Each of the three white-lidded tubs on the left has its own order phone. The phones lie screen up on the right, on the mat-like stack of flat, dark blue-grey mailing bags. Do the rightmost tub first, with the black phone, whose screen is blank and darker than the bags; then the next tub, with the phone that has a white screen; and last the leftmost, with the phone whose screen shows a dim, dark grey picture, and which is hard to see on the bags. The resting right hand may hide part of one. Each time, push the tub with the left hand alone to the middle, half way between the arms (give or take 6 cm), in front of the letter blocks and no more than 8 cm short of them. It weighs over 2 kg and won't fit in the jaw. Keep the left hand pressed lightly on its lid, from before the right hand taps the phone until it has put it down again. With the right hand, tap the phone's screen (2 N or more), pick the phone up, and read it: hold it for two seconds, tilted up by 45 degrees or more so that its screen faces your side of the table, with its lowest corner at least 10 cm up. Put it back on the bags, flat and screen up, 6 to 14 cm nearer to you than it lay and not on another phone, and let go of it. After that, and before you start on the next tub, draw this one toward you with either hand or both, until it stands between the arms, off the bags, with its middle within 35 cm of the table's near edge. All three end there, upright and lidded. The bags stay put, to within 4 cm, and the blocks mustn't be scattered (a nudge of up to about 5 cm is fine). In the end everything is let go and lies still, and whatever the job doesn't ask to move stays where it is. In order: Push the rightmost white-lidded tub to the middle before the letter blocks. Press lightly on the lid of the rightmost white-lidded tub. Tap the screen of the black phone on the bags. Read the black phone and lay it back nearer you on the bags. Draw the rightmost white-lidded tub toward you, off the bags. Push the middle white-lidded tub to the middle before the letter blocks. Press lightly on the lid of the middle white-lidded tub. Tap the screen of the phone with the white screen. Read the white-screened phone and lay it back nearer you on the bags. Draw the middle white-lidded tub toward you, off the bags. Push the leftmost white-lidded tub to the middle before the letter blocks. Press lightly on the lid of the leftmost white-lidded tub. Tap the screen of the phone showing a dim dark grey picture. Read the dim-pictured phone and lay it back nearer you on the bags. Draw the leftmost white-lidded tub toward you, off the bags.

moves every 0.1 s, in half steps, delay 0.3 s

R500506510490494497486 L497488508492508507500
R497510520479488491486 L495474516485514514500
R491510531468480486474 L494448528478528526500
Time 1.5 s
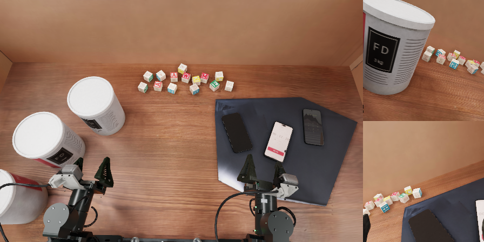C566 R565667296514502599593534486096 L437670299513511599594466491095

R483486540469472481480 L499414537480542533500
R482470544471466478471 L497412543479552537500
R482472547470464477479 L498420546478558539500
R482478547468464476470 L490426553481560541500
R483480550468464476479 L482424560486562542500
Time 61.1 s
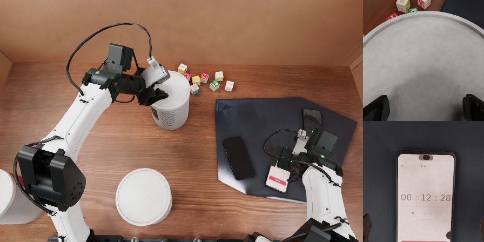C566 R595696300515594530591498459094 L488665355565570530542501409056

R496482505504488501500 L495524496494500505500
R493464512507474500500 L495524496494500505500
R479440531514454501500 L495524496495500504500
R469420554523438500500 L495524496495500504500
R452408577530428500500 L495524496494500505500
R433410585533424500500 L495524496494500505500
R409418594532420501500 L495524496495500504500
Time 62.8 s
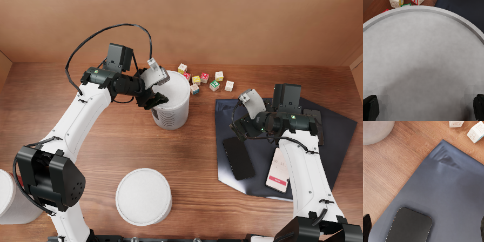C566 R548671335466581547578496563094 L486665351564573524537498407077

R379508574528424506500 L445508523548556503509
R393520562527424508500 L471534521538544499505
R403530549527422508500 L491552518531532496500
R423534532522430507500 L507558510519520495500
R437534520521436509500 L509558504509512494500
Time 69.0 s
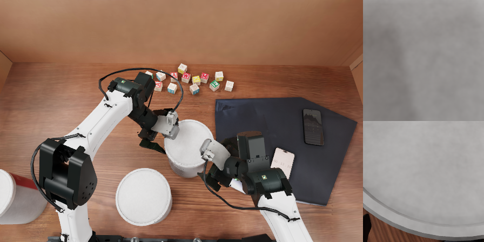C566 R524677295446575537556499583095 L496679313558574467454497411096

R504508448491510506500 L537468415490520490500
R503506472496508505500 L521474446496514492500
R504504485502504504500 L511478468503510492500
R504504491 L505480476505508494500
R512508484502502501500 L498480483505508494500
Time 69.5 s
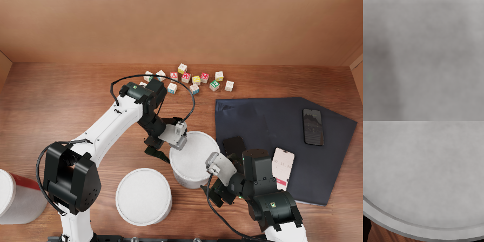C566 R526676287448575540563502578095 L500679306554575462447495415096

R517510478500502500500 L491480486504508495500
R519512475 L487480490504506495500
R517516475 L487480490502504497500
R519512472 L482474494
R523504467 L477468500
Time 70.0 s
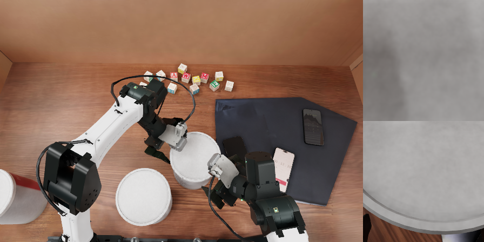C566 R527675286448574542564501577095 L500679307554575462445497416096

R517502475 L482472501
R506498485 L490480500505502496500
R501500488 L495486494
R503500490 L496486492
R503500490 L496486492
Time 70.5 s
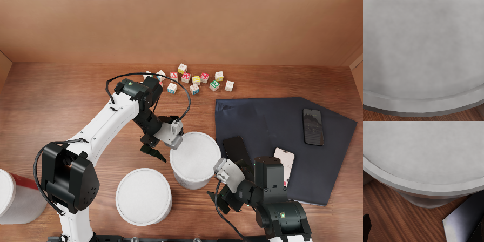C566 R530675283448575541564502577095 L497676307554575462445497417096

R503500490 L496486492
R500502493 L496486492
R502506494 L498486493
R501508496 L498488496
R501508496 L498492496
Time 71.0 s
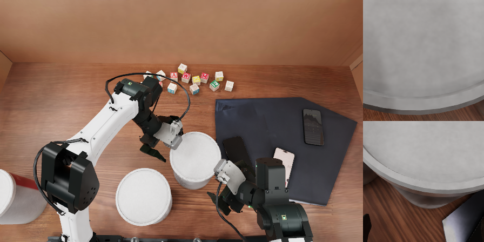C566 R530674283448574542563500578095 L497676307554575461444497417096

R500506497
R500504497
R500504497 L500502497
L500502497
hold
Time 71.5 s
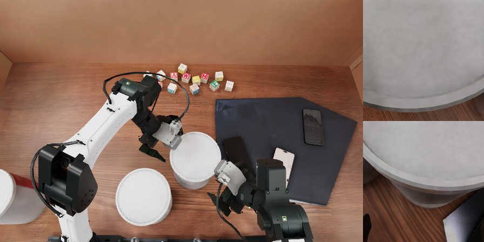C566 R530675282448574542563501577095 L496674307555575462444499417096

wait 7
R507480500497508500493 L488486509500496500500
R514462501496516499493 L478470519500490500500
R533438513497526498482 L471452525506470502500
R552418527504534495485 L473436529512452501500
R575426540502538494477 L464432515512438504500
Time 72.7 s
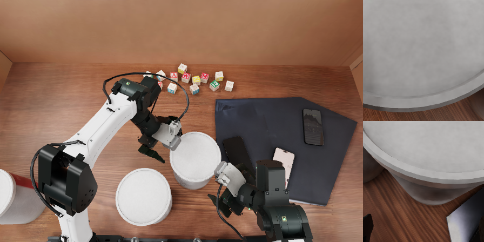C566 R531676279448577538564505576088 L494674306554574460445495416096

R589440545500540493483 L449444504502430507500
R600462553498536493478 L431466498494426511500
R606474555499530492485 L420478497490424510500
R609486558500526493480 L406488491493424510500
R609492558502524491486 L397490490494424508500
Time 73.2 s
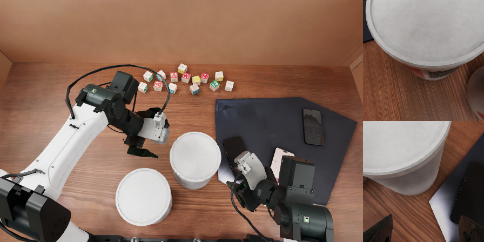C566 R546664285462579548583507555049 L486660308564576490477506403096

R608496562503520492482 L386494484495424506500
R610498566504520491488 L379496484495424506500
R612506565503520492486 L369502478496426505500
R613510563502522491491 L362506473496428505500
R616512563500522490494 L359512464496432505500
